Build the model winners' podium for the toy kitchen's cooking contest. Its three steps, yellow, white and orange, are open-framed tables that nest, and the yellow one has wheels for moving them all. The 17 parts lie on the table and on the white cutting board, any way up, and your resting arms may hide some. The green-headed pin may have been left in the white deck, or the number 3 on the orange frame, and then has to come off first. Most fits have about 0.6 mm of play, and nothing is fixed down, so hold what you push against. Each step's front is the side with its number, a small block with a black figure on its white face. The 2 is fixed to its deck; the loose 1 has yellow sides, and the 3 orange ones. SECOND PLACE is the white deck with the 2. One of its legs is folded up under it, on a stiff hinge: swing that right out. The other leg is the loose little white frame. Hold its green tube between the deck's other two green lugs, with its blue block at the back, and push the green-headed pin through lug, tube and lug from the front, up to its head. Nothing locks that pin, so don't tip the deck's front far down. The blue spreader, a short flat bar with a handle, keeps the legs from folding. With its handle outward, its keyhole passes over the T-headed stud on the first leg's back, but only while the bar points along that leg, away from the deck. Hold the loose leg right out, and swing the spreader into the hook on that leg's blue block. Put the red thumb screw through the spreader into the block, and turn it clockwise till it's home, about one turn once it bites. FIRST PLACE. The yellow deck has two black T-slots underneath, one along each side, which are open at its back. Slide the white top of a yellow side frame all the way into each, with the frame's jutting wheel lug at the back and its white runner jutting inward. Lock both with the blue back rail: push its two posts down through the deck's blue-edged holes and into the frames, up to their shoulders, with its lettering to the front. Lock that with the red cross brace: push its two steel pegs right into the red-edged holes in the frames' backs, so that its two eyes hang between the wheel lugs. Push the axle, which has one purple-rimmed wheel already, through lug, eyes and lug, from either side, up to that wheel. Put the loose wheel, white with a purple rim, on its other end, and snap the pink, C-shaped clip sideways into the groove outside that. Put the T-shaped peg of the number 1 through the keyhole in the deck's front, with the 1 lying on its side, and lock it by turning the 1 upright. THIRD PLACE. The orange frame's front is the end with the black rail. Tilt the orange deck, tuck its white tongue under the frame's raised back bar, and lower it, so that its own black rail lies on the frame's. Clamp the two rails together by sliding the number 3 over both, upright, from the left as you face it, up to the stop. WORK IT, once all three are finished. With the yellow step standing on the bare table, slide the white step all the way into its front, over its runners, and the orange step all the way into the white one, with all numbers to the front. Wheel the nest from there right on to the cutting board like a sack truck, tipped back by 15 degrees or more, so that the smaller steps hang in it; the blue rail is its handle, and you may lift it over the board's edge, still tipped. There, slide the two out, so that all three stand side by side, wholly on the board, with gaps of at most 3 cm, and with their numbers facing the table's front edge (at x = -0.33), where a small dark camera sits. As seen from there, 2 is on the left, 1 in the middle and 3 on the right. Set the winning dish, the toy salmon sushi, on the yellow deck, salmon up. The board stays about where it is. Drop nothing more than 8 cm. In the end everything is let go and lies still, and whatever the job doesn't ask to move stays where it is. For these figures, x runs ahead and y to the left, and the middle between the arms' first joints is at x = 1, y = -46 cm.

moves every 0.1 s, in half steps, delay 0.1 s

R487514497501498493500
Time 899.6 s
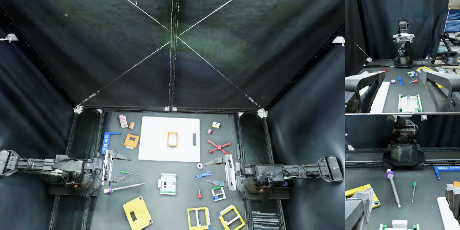C565 R540733296400500498498501600063 L460737302600501497503498600063

R474526494500498484500
R448562488501496467500
R430584485501494457500
R421614483503492446500
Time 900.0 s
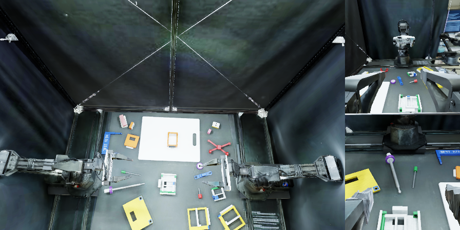C565 R534742295401513497498501600063 L460737302600501497503498600063

R421630483504492441500
R432632489506494445500
R441626493505496450500
R457588496505498465500
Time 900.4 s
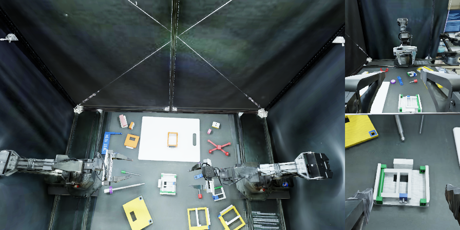C565 R522767294412548495496502600063 L460737302600501497503498600063

R468558498503498477500
R481522495502498491500
R488500493
R493488497
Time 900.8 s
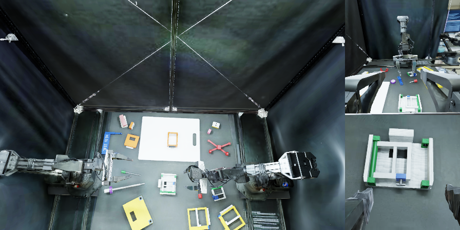C565 R519779294421561496496501600063 L460737302600501497503498600063

R494486498
R495486496
R495486496
R495486496
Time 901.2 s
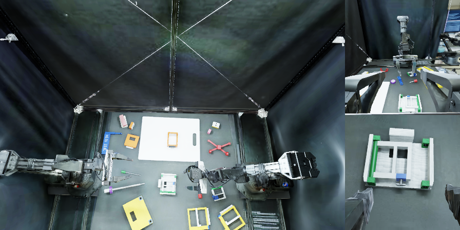C565 R519779294421561496495500600063 L460737302600501497503498600063

R495486496
R495486496
R496486499
R495486496
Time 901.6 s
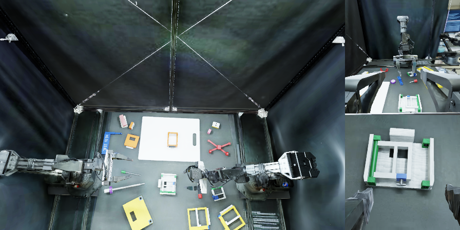C565 R519779294421561496495500600063 L460737302600501497503498600063

R495486496
R495486496
R495486496
R495486496
R495486496
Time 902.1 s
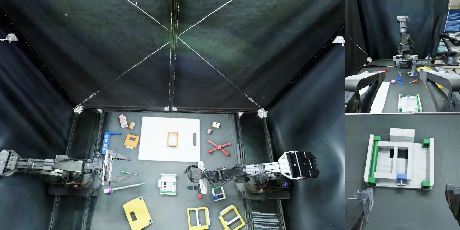C565 R519779294421561496496501600063 L460737302600501497503498600063

R494486498
R496488499
R495486496
R495486496 L507504501509500505500
R497488497 L513504500518502507500
R495486496 L523510500537504512500
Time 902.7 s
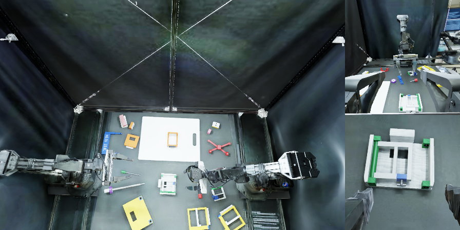C565 R518779294421561496495501600063 L461738302600503497503496600063

R495484496 L530518501550506517500
R495486496 L537528499564510523500
R495486496 L538532497571512527500
R495488496 L538534497574516526500
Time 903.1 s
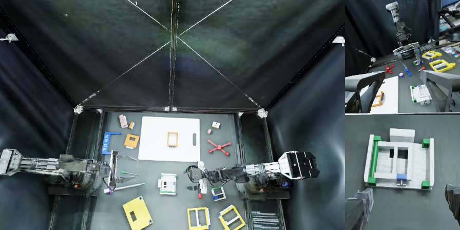C565 R519779294421561496495501600063 L465741302599514496508471595063

R495486496 L539536496574520526500
R495488496 L538536492572526525500
R497488497 L536536491571528527500
R497488497 L534536489568534527500
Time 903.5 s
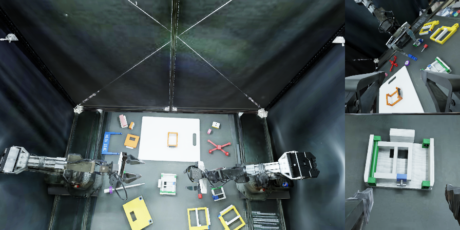C565 R518779294421561496496501600063 L472749302594533497525434571063

R495486496 L532538490565536527500
R497488497 L530538488560540528500
R495486496 L530538488554540528500
R497488497 L529540487548540526500
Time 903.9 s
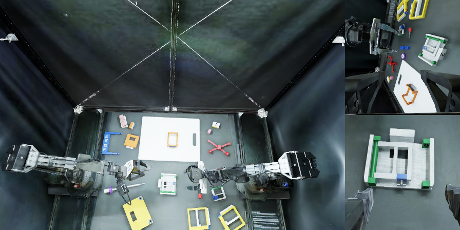C565 R518779294421561496496501600063 L477758301585552498551417524063

R497488497 L526542490551540526500
R495488496 L523542490552544524500
R497488497 L522544489554550526500
R497488497 L520544485551554526500
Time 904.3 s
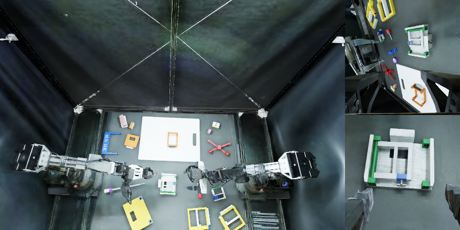C565 R519779294421561496495500600063 L481768300573568497566427481063

R497488497 L517544485547556525500
R495488496 L514546483544558525500
R497488497 L514546480541560526500
R496488499 L511546480538562526500
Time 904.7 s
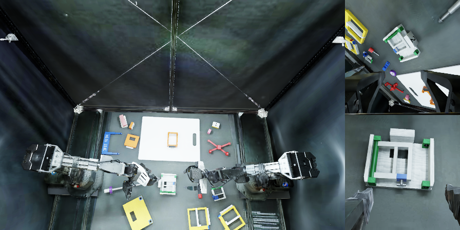C565 R519779294421561496495500600063 L484779299557582498560456433063

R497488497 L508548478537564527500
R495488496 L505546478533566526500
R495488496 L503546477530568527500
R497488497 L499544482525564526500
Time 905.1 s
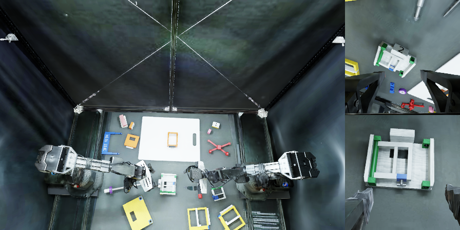C565 R519779294421561496495500600063 L485790297541591498532484407063

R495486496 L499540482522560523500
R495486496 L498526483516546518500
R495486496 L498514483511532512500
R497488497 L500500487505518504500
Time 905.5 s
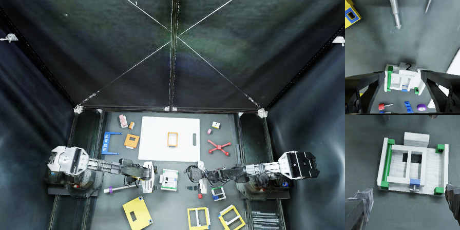C565 R518779294421561496496501600063 L485798296527596499504498400063

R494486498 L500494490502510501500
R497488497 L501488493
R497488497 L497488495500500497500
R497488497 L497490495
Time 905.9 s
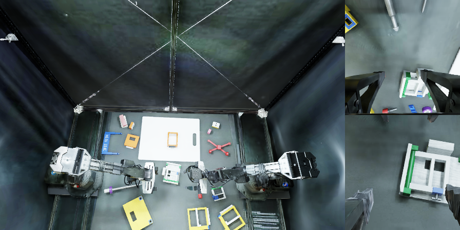C565 R518779294421561496495500600063 L484799296524597500497501400063

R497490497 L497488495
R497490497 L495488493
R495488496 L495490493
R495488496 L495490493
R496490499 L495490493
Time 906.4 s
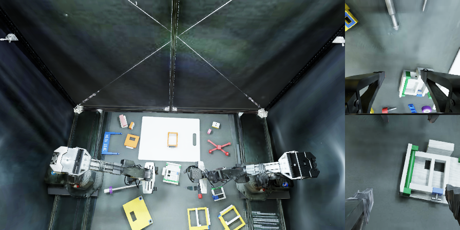C565 R518779294421561496495500600063 L485799296525597500497501400063

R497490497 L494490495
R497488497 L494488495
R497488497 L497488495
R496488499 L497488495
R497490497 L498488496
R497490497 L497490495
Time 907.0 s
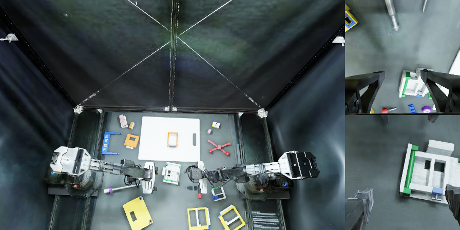C565 R518779294421561496495500600063 L485799296525597500497501400063

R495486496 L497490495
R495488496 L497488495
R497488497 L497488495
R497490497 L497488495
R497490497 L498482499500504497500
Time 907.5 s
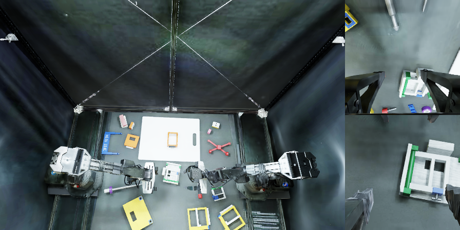C565 R518779294421561496495501600063 L485799296525597500497501400063

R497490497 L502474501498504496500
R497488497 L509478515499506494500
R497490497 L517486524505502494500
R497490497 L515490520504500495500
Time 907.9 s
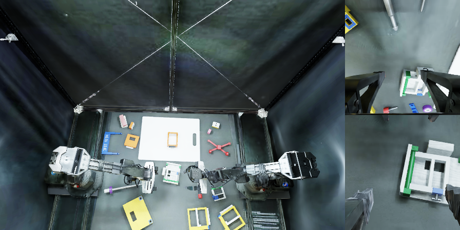C565 R518779294421561496495501600063 L485798296525597500495501400063

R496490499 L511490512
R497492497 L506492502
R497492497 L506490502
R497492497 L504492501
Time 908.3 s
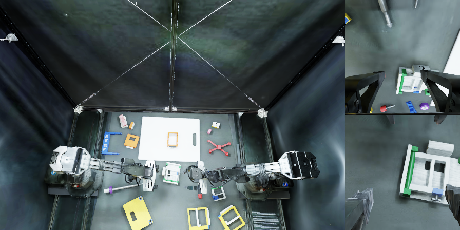C565 R518779294421561496495501600063 L486798298526596501496502400063

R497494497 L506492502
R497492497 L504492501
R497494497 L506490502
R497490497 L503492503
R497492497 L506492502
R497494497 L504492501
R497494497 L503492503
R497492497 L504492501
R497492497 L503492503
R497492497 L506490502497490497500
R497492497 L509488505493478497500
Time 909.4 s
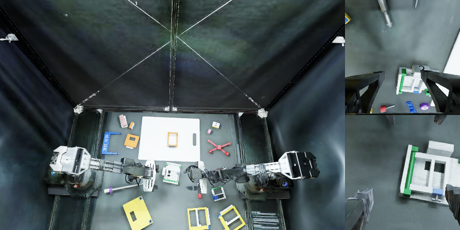C565 R518779294420561496495501600063 L486798298526597501496502400063

R497494497 L508488509485450496500
R497490497 L508490512480432499500
R497492497 L507490513476418498500
R496492499 L505490517474412500500
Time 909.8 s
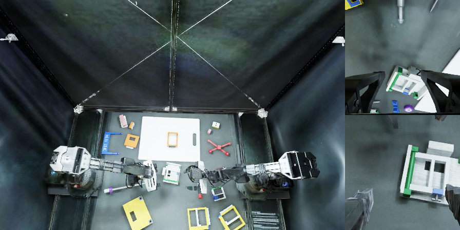C565 R518779294420561496495501600063 L487798299526596501522495403063

R498494499 L504490514473410499500
R497494497 L503490515474410497500
R497492497 L504492514473410499500
R497492497 L501494514474410500500
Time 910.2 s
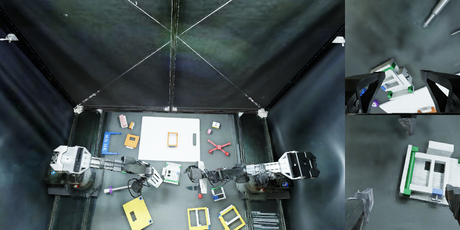C565 R518779294420561496495501600063 L487797301526597500570481431063

R497492497 L503490513473410499500
R498494499 L501490511473410499500
R496490499 L501490511473408499500
R498494499 L501492511474408500500
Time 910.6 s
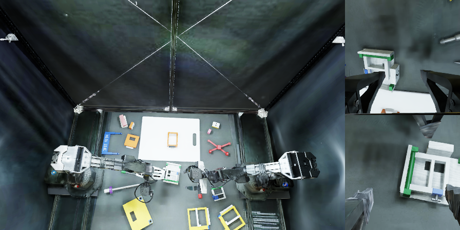C565 R518779294420561496495501600063 L486798304526597499596474492063

R497494497 L504490508476410498500
R498494499 L504490508474410497500
R497494497 L502490507473410499500
R497492497 L505490507473410499500
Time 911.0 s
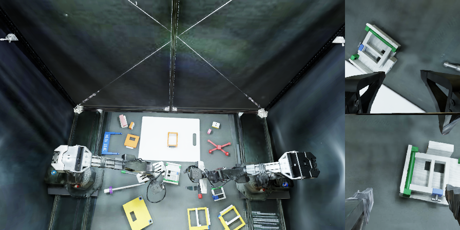C565 R518779294420561496495501600063 L486798305526597499584478550063

R497494497 L503490505474410500500
R497494497 L505490504474410500500
R497492497 L506488502474410497500
R497494497 L505490504474410497500
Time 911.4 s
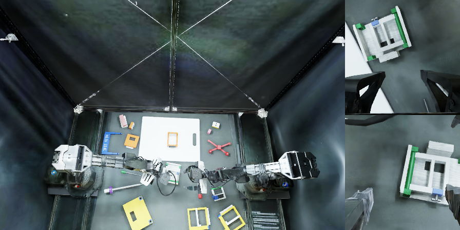C565 R518779294420561496495501600063 L485798306525597498542491590063

R497494497 L507488503476410498500
R497494497 L507488503474410500500
R497494497 L510486503476410498500
R497492497 L509488505476410498500
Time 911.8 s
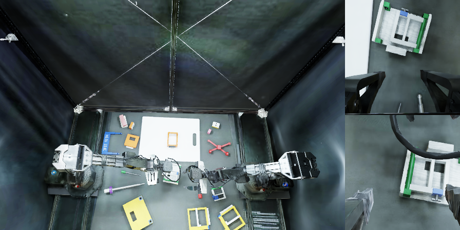C565 R518778294420560496495501600063 L485798307526597498485506599063

R497494497 L510488503474410500500
R497494497 L512488504474410500500
R498494499 L513488506474410500500
R498494499 L513486506476412498500
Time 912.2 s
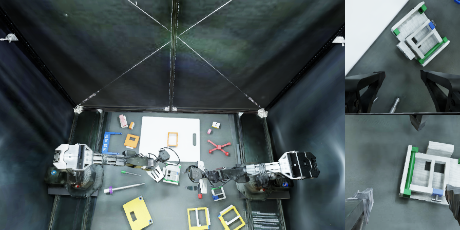C565 R518778294420560496495501600063 L485798307526597497433520572063

R496492499 L513486506476412498500
R496494499 L516486505476410498500
R498494499 L517484508474410500500
R498494499 L515486507474412500500
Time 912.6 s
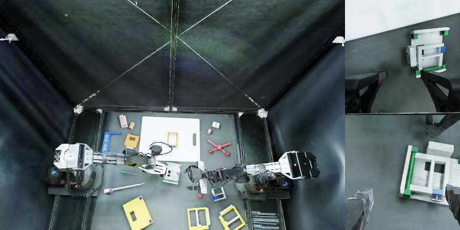C565 R518778294420560496495501600063 L486798307526597497407526527063

R498494499 L514486509476412501500
R498494499 L514486509476410501500
R496494499 L514486511476410501500
R498496499 L511488514476412501500
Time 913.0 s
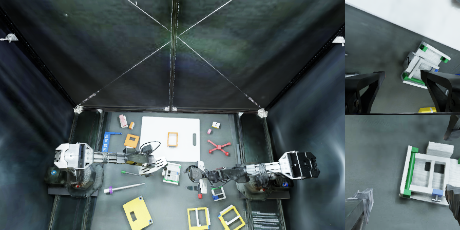C565 R518778294420560496495501600063 L487797308526596497408524468063

R498496499 L511488514476412501500
R498496499 L513486516476412501500
R498496499 L511488514476414501500
R498496499 L509490515475418503500
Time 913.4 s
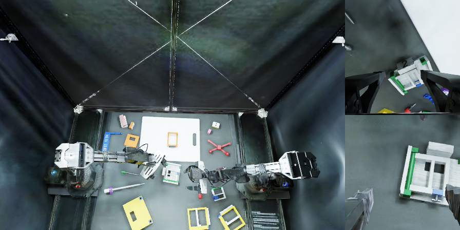C565 R518778294420560496495501600063 L488796310526596497441513420063

R498496499 L510488510482438501500
R498496499 L508488509487456500500
R496496499 L506490505493476499500
L503490503497490497500
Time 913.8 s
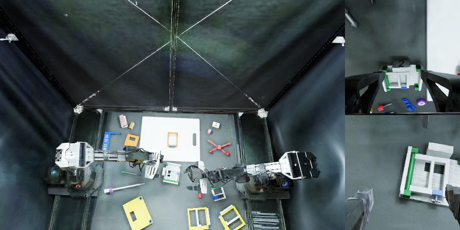C565 R518778294420560496495501600063 L490796311526597496480501402063

R498496499 L502492504
L502494504
L500494503
L499494502
